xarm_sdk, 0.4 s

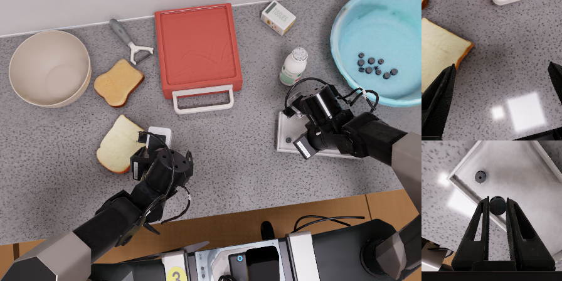R 285 -193 83, 22 13 -97, 51 -86 0, 15. L 280 126 144, 62 -16 -77, -25 -97 0, 94. Camera 109 54 987, 22 -3 -98, -15 -99 0
right.set_servo_cartesian([285.3, -193.0, 83.1, -179.9, -15.0, 30.6])
right.set_gripper_position(135)
left.set_servo_cartesian([280.3, 126.0, 144.0, 180.0, -40.1, -14.6])
left.set_gripper_position(845)

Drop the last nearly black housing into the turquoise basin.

right.set_servo_cartesian([286.1, -195.2, 89.7, -179.8, -14.9, 30.3])
right.set_gripper_position(79)
left.set_servo_cartesian([280.2, 126.0, 143.7, 180.0, -40.1, -14.7])
left.set_gripper_position(850)
